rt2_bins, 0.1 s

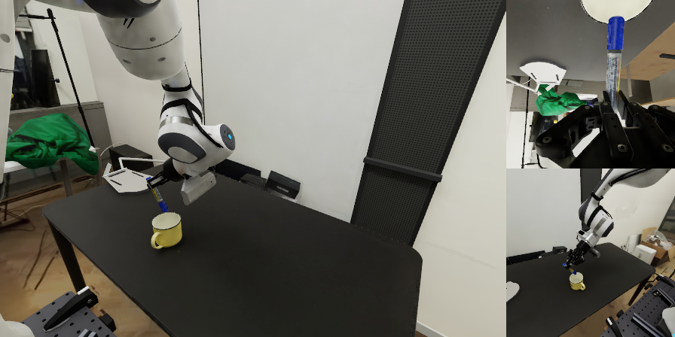R 455 325 208, -13 79 -60, -99 -14 2, 16. Camera 38 -313 603, 77 48 -43, 54 -84 3

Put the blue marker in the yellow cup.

0 128 127 118 127 128 128 255
